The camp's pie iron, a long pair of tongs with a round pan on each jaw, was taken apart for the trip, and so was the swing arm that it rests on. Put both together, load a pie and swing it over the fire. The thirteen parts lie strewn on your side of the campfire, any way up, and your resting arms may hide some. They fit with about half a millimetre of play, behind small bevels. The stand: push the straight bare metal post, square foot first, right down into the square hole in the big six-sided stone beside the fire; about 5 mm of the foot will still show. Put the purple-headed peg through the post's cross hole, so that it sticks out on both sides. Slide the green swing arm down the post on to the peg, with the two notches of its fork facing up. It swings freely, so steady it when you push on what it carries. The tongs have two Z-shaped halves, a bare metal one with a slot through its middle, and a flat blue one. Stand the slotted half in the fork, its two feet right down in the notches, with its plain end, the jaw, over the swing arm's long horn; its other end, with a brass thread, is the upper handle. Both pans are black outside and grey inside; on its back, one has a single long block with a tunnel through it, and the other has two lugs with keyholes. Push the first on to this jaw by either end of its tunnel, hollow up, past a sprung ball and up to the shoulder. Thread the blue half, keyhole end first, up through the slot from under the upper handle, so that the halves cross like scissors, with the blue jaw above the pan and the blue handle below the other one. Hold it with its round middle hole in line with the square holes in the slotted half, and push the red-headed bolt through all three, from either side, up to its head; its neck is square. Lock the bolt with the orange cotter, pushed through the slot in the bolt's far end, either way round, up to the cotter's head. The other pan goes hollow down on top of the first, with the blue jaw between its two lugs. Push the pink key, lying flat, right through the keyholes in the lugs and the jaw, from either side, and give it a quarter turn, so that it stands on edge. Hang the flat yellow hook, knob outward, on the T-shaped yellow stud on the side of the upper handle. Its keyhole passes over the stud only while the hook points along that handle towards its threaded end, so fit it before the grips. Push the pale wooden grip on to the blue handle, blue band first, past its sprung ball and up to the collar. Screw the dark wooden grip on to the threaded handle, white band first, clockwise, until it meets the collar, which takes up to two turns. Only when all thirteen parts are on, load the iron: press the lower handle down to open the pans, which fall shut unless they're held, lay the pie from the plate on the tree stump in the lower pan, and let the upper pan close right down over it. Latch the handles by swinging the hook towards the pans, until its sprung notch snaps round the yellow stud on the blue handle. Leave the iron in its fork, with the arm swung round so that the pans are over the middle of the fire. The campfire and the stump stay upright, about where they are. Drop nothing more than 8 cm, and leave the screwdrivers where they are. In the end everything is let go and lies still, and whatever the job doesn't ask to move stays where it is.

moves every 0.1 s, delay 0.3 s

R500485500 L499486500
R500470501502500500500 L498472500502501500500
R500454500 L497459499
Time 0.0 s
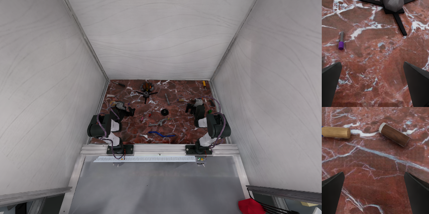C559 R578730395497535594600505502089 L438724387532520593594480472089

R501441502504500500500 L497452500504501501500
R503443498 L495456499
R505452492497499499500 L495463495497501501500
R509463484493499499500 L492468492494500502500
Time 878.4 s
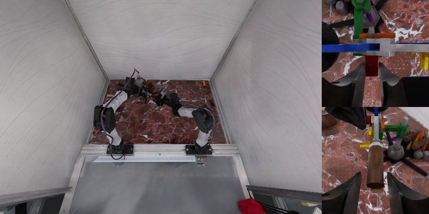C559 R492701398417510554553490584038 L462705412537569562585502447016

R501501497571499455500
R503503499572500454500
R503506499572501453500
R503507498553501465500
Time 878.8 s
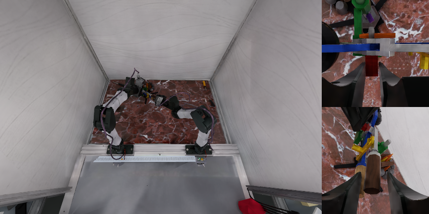C559 R491697398415502553537430562038 L462705412537569562585502447016

R502504497534501477500
R501502496518501488500
R501502495510501494500
R500506495505500496500
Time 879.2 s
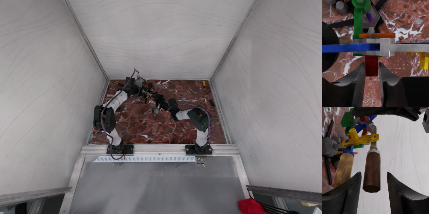C559 R492697399415503553503401510038 L462705412537569562585502447016

R500508495502500497500
R500509495
R500508497
R500506499
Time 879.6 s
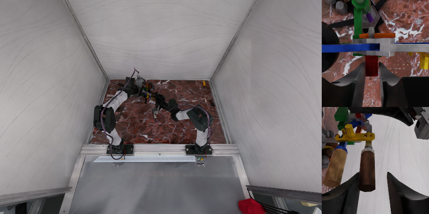C559 R492696399416501554497400497038 L462705412537569562585502447016

R500503500
hold
hold
R500500500499500500462
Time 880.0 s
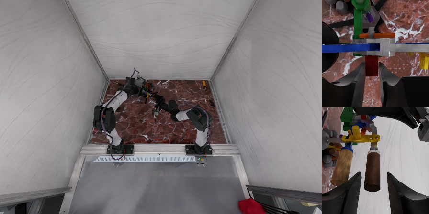C559 R492698398416503554495400497038 L462705412537569562585502447016

R500500500499500500462
R500500500499500500476
R500500500499500500481
R500500500499500500481
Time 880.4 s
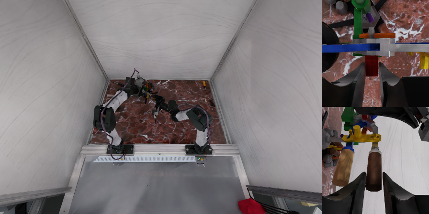C559 R492698398416503554495400497022 L462705412537569562585502447016

R500500500499500500481
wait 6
R500500500482500511490
R499500501465501522490
R497499501450501532490
R495499503441501537490
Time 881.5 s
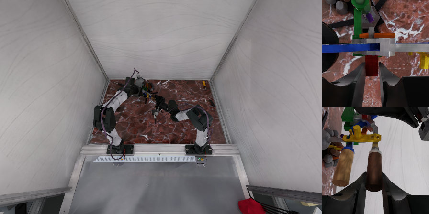C559 R492698398416503554496400498020 L462705412537569562585502447016

R494499504437501540490
R494500504435500541490
R496500503435500542490
R497500501434500543490
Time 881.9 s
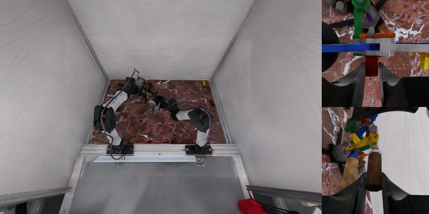C559 R491698398416503554522410538020 L462705412537569562585502447016

R498499500434500543490
R499499499434500542490
R499499499434499542490
R498500500434499542490
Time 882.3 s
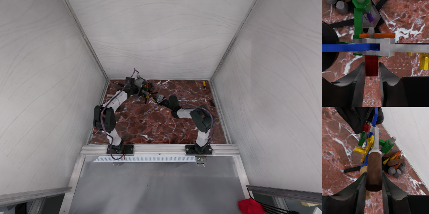C559 R491698398416502554549461578020 L462705412537569562585502447016

R497500502434500543490
R495500503434500543490
R494500504435500543490
R493500505436500543490
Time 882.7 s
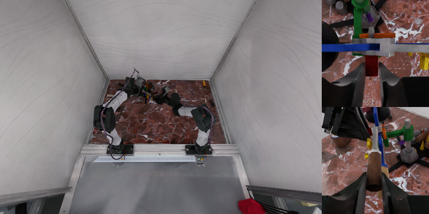C559 R491698398416503555552533579020 L462705412537569562585502447016

R495500505436500542490
R497500505436500542490
R498500505436500542490
R498501504436501542490
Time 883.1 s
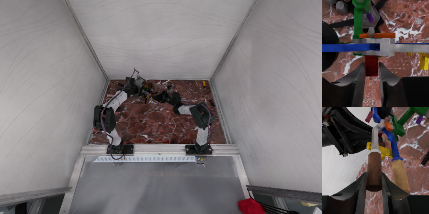C559 R490698399416503555528588538020 L462705412537569562585502447016

R498501504454501531490
R499502503471501519490
R499502503487501510490
R498502504494501505490
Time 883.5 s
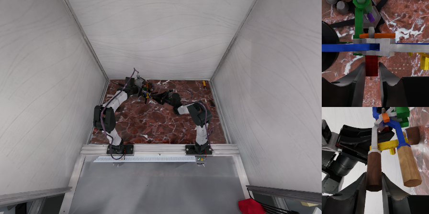C559 R490697399416504554491597479020 L462705412537569562585502447016

R500500500500500500490
R500500500500500500490
hold
hold
